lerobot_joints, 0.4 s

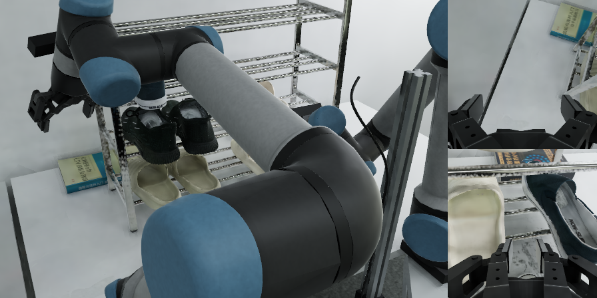R joints -155 -84 148 -193 -121 23, 388 -111 159, 72 -23 -65, -22 -97 11, 27. L joints -176 -129 122 -111 -82 -14, 311 493 401, 46 18 -87, 36 -93 0, 85. Camera -544 555 787, 79 -37 -49, -42 -91 0
{"right_j1.pos": -155.5, "right_j2.pos": -84.4, "right_j3.pos": 147.7, "right_j4.pos": -193.4, "right_j5.pos": -120.7, "right_j6.pos": 23.1, "right_grip.pos": 32, "left_j1.pos": -175.6, "left_j2.pos": -129.2, "left_j3.pos": 121.7, "left_j4.pos": -111.3, "left_j5.pos": -81.6, "left_j6.pos": -14.5, "left_grip.pos": 100}

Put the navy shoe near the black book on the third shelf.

{"right_j1.pos": -176.7, "right_j2.pos": -102.3, "right_j3.pos": 151.1, "right_j4.pos": -178.1, "right_j5.pos": -95.2, "right_j6.pos": 0.4, "right_grip.pos": 32, "left_j1.pos": -175.6, "left_j2.pos": -129.2, "left_j3.pos": 121.7, "left_j4.pos": -111.3, "left_j5.pos": -81.6, "left_j6.pos": -14.5, "left_grip.pos": 100}
